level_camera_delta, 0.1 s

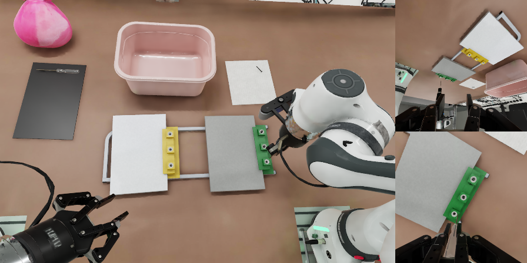R 318 720 239, 5 100 -5, 85 -2 52, 10. L -108 542 51, 56 67 49, -65 0 76, 38. Camera 859, 9 92 37, 99 -10 0

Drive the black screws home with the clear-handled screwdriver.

R496485510499435504490 L500500500500500500501
